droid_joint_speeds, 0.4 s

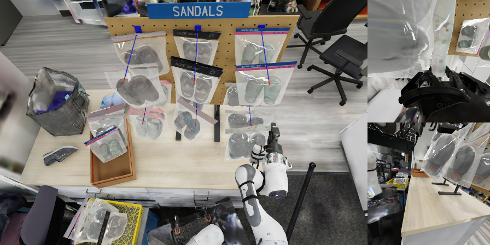R joints 18 -48 -68 -136 -9 191 50, 358 -536 465, 85 -50 -15, 15 -4 99, 46. Camera 10 -1 1447, 48 -12 -87, -35 -94 -6

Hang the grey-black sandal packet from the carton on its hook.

[0.06, 0.03, -0.04, 0.04, 0.01, 0.02, 0.00, 0.93]
